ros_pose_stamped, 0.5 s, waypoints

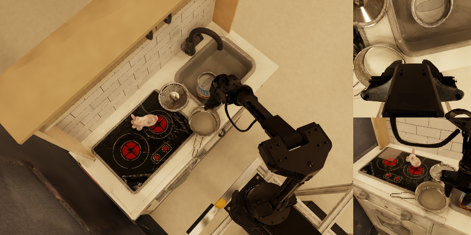R 275 -119 56, 4 -1 -100, -20 -98 0, 31. Camera 151 157 836, 22 -20 -96, -70 -71 -1
pose: {position: {x: 0.2754, y: -0.1189, z: 0.0564}, orientation: {x: 0.995, y: -0.100, z: 0.021, w: 0.004}}
gripper: {position: 0.0313}

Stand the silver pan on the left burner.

pose: {position: {x: 0.2645, y: -0.1047, z: 0.0530}, orientation: {x: 0.997, y: -0.076, z: 0.001, w: 0.004}}
gripper: {position: 0.0315}
